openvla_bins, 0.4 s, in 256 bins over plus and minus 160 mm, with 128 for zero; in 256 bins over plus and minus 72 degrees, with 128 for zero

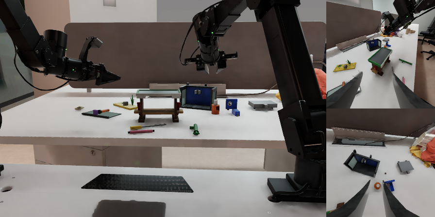R 173 -132 1023, 22 41 88, 97 -7 -22, 26. L -156 -98 886, 84 11 53, 50 21 -84, 67. Camera 264, 0 -97 -23

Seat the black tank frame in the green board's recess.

133 155 155 138 142 135 76 127 123 121 130 127 121 200
